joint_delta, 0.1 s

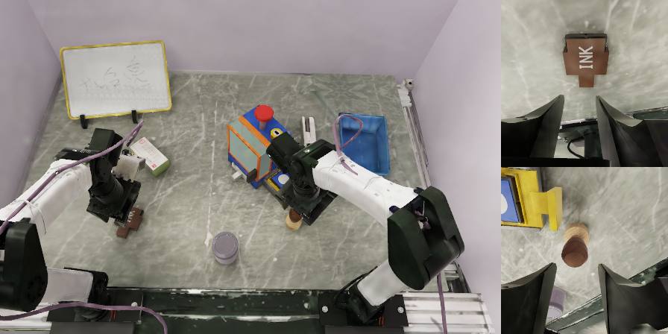R joints 36 89 62 -62 15 80, 215 -158 87, 18 -19 -97, -69 -73 1, 55. L joints -7 77 47 -53 0 10, 197 284 67, 13 -4 -99, -29 -96 0, 42. Camera -175 -14 938, 52 -3 -86, 1 -100 4

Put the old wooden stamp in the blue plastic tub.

R485511490525498490500 L500500500500500500499
